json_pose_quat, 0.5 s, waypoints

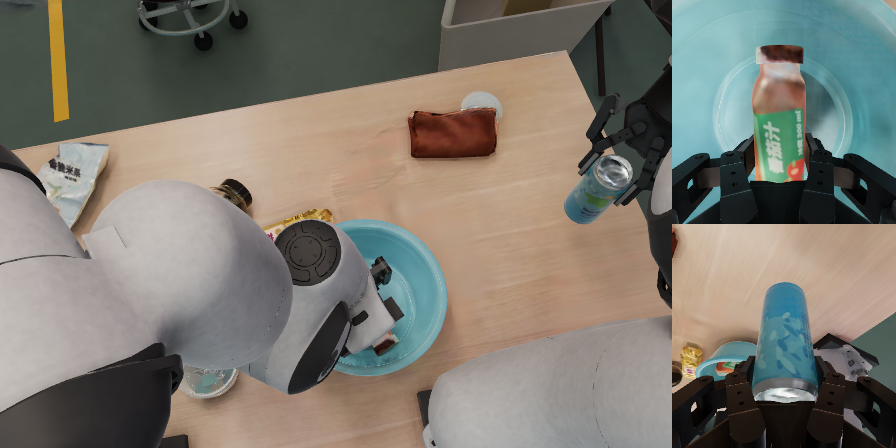R 258 -431 215, -32 49 -81, -84 -55 0, 49. L 199 -97 49, 8 -19 -98, -39 90 -20, 39. Camera -38 -29 992, 36 -6 -93, -17 -99 0
{"right": {"position": [0.258, -0.431, 0.215], "rotation": [0.148, -0.837, 0.451, 0.272], "gripper": 0.049}, "left": {"position": [0.199, -0.097, 0.049], "rotation": [0.018, -0.203, 0.974, -0.099], "gripper": 0.039}}

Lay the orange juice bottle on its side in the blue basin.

{"right": {"rotation": [0.149, -0.837, 0.451, 0.273], "gripper": 0.009}, "left": {"position": [0.199, -0.099, 0.039], "rotation": [0.019, -0.203, 0.974, -0.102], "gripper": 0.058}}
